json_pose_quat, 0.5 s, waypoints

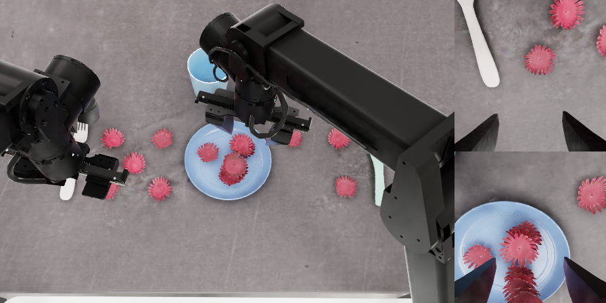R 327 -45 69, -1 -1 -100, -29 -96 1, 58. L 229 211 94, -1 0 -100, -25 -97 0, 54. Camera -5 6 730, 42 -2 -91, 0 -100 2
{"right": {"position": [0.327, -0.045, 0.069], "rotation": [0.003, 0.989, -0.149, -0.003], "gripper": 0.058}, "left": {"position": [0.229, 0.211, 0.094], "rotation": [0.001, 0.992, -0.128, -0.006], "gripper": 0.054}}

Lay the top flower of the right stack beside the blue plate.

{"right": {"position": [0.329, -0.035, 0.061], "rotation": [0.005, 0.989, -0.150, -0.005], "gripper": 0.059}, "left": {"position": [0.228, 0.212, 0.093], "rotation": [0.004, 0.992, -0.128, -0.005]}}
